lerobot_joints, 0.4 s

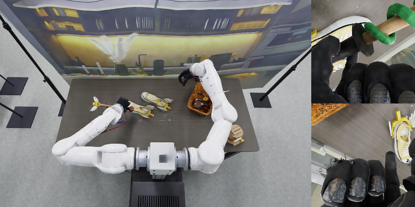R joints -16 -57 33 -60 -17 -17 68, 566 -179 302, -53 36 -77, -85 -16 51, 27, tips 2 -138 203, 5 -168 194, 2 -128 109, 15 -127 98, 24 -125 89. L joints 70 -17 -45 -120 46 12 -28, 427 251 175, -6 -15 -99, 100 -1 -6, 19, tips -10 145 189, -4 166 184, -18 123 105, -6 123 92, 0 126 80. Camera -151 42 1347, 47 -2 -88, 0 -100 2
{"right_j1.pos": -15.7, "right_j2.pos": -56.8, "right_j3.pos": 33.0, "right_j4.pos": -59.6, "right_j5.pos": -16.8, "right_j6.pos": -16.7, "right_j7.pos": 67.7, "right_grip.pos": 30, "right_thumb_x.pos": 2.0, "right_thumb_y.pos": -137.9, "right_thumb_z.pos": 202.5, "right_index_x.pos": 4.9, "right_index_y.pos": -168.3, "right_index_z.pos": 194.3, "right_middle_x.pos": 2.3, "right_middle_y.pos": -128.5, "right_middle_z.pos": 109.4, "right_ring_x.pos": 15.1, "right_ring_y.pos": -127.0, "right_ring_z.pos": 97.8, "right_little_x.pos": 24.4, "right_little_y.pos": -125.1, "right_little_z.pos": 89.5, "left_j1.pos": 70.1, "left_j2.pos": -17.2, "left_j3.pos": -45.1, "left_j4.pos": -120.1, "left_j5.pos": 46.4, "left_j6.pos": 12.3, "left_j7.pos": -27.8, "left_grip.pos": 21, "left_thumb_x.pos": -9.9, "left_thumb_y.pos": 145.0, "left_thumb_z.pos": 188.9, "left_index_x.pos": -4.0, "left_index_y.pos": 165.7, "left_index_z.pos": 183.6, "left_middle_x.pos": -18.1, "left_middle_y.pos": 122.7, "left_middle_z.pos": 104.8, "left_ring_x.pos": -6.0, "left_ring_y.pos": 122.8, "left_ring_z.pos": 92.5, "left_little_x.pos": -0.2, "left_little_y.pos": 125.9, "left_little_z.pos": 80.2}

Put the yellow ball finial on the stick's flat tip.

{"right_j1.pos": -15.7, "right_j2.pos": -56.7, "right_j3.pos": 32.6, "right_j4.pos": -59.8, "right_j5.pos": -16.5, "right_j6.pos": -16.6, "right_j7.pos": 67.5, "right_grip.pos": 32, "right_thumb_x.pos": 2.1, "right_thumb_y.pos": -137.8, "right_thumb_z.pos": 202.5, "right_index_x.pos": 5.5, "right_index_y.pos": -167.4, "right_index_z.pos": 193.8, "right_middle_x.pos": 2.3, "right_middle_y.pos": -128.5, "right_middle_z.pos": 109.4, "right_ring_x.pos": 15.1, "right_ring_y.pos": -127.0, "right_ring_z.pos": 97.8, "right_little_x.pos": 24.3, "right_little_y.pos": -125.1, "right_little_z.pos": 89.4, "left_j1.pos": 76.1, "left_j2.pos": -10.4, "left_j3.pos": -47.5, "left_j4.pos": -114.8, "left_j5.pos": 32.9, "left_j6.pos": 13.6, "left_j7.pos": -16.4, "left_grip.pos": 0, "left_thumb_x.pos": -10.0, "left_thumb_y.pos": 145.3, "left_thumb_z.pos": 188.8, "left_index_x.pos": -4.1, "left_index_y.pos": 165.8, "left_index_z.pos": 183.7, "left_middle_x.pos": -18.1, "left_middle_y.pos": 122.7, "left_middle_z.pos": 104.8, "left_ring_x.pos": -6.1, "left_ring_y.pos": 122.9, "left_ring_z.pos": 92.4, "left_little_x.pos": -0.3, "left_little_y.pos": 125.9, "left_little_z.pos": 80.1}
